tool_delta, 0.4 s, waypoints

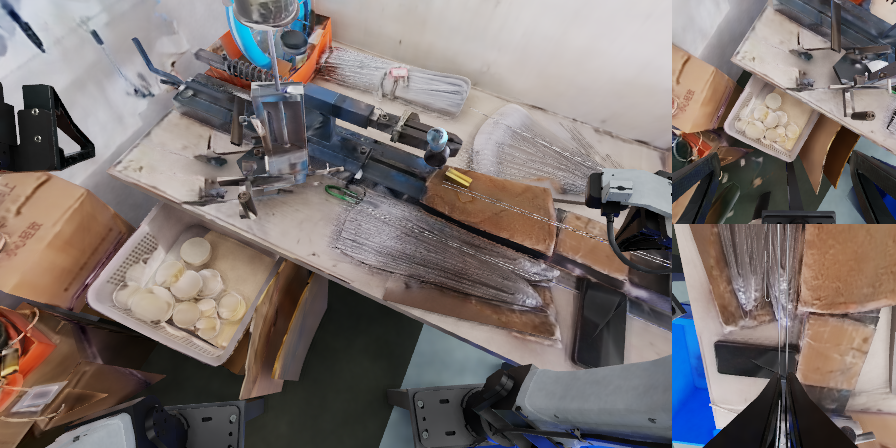R 414 387 174, -4 100 -2, 36 4 93, 7. L -288 246 199, -4 88 47, 99 -1 10, 98. Camera 508, 3 89 45, 100 -3 0

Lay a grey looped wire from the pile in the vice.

R500566483497503497493 L500500500
